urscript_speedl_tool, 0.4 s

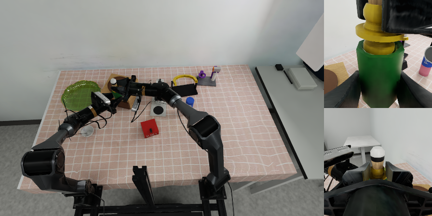R -212 632 540, -98 6 20, 20 2 98, 29. L -214 704 534, 68 17 71, 73 -5 -68, 39. Camera 950, 0 83 55, 100 0 0

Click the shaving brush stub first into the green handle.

speedl(in_tool([-0.052, 0.006, 0.004, -0.01, -0.06, 0.02]), a=5) # right
rq_move(181) # right
speedl(in_tool([0.025, 0.000, -0.004, 0.01, 0.07, 0.01]), a=5) # left
rq_move(188) # left
